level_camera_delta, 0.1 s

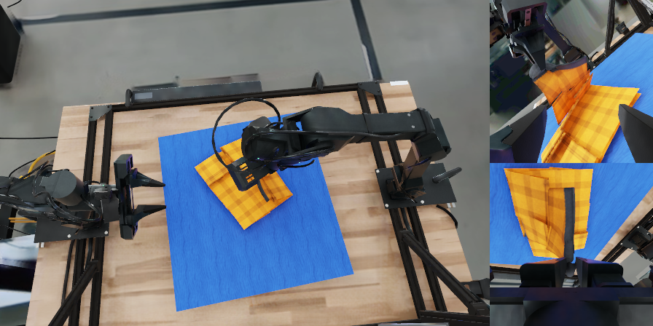R 7 701 283, -47 87 16, -75 -29 -59, 12. L -203 708 211, 99 12 5, -3 63 -78, 49. Camera 966, -2 92 38, 100 2 0

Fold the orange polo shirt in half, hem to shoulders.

R509467498493501514488 L500500500500500500501
